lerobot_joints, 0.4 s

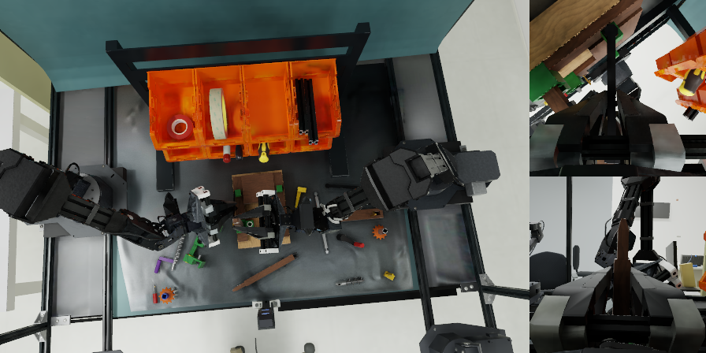R joints 19 36 29 19 -93 -8, -110 49 192, 2 90 44, 100 -2 1, 15. L joints -31 9 49 -72 -51 -104, -60 68 113, 36 -85 -39, 79 5 61, 8. Camera -198 -10 1043, 22 -1 -98, -8 -100 0
{"right_j1.pos": 19.0, "right_j2.pos": 35.7, "right_j3.pos": 29.2, "right_j4.pos": 18.5, "right_j5.pos": -92.8, "right_j6.pos": -8.4, "right_grip.pos": 26, "left_j1.pos": -30.6, "left_j2.pos": 8.8, "left_j3.pos": 49.2, "left_j4.pos": -72.1, "left_j5.pos": -51.1, "left_j6.pos": -104.1, "left_grip.pos": 14}

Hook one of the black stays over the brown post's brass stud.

{"right_j1.pos": 18.3, "right_j2.pos": 35.3, "right_j3.pos": 29.4, "right_j4.pos": 18.9, "right_j5.pos": -92.7, "right_j6.pos": -8.3, "right_grip.pos": 0, "left_j1.pos": -32.6, "left_j2.pos": 10.5, "left_j3.pos": 48.4, "left_j4.pos": -73.1, "left_j5.pos": -53.8, "left_j6.pos": -102.3, "left_grip.pos": 0}
